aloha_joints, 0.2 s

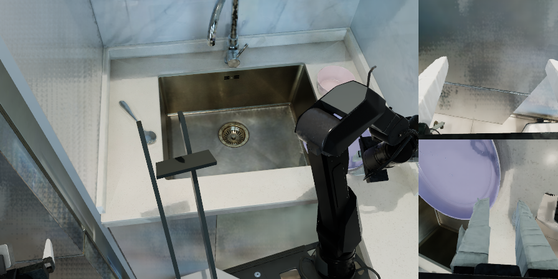R joints -75 78 -33 27 40 32, 153 -474 80, 37 -7 -93, -91 17 -37, 25. L joints 3 2 0 -1 -2 1, 144 333 147, 93 1 -38, 0 -100 -4, 101. Camera -233 41 970, 54 -17 -83, -29 -96 0
[0.051, 0.027, -0.005, -0.023, -0.032, 0.017, 1.00, -1.316, 1.361, -0.584, 0.479, 0.699, 0.566, 0.25]

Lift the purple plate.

[0.051, 0.027, -0.005, -0.023, -0.032, 0.017, 1.00, -1.274, 1.373, -0.552, 0.402, 0.682, 0.621, 0.26]
